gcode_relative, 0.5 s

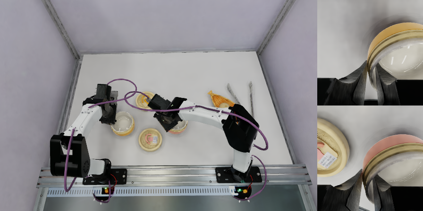R 218 10 56, 24 18 -95, 61 -79 1, 16. L 252 286 59, 31 -2 -95, -9 -100 -1, 12. Camera -172 36 968, 49 2 -87, -1 -100 -2

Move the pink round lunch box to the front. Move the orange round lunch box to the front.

T1 G91 G1 X-1.6 Y-0.3 Z-21.7 A0.0 B0.3 C0.0 S30.1
T2 G91 G1 X-0.5 Y0.5 Z-20.5 A0.1 B0.2 C-0.1 S29.5
